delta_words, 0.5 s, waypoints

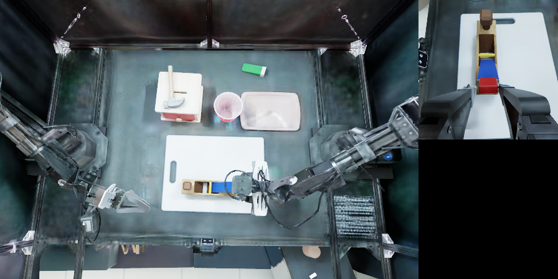R 86 844 44, -56 83 4, 6 0 100, 26. L -177 747 -16, 89 22 -40, 19 -98 -11, 36. Camera 974, -1 97 23, 100 1 0

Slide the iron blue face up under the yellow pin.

R left 14 down 6 tipleft 1 close 26 L right 0 tipaway 0 open 1
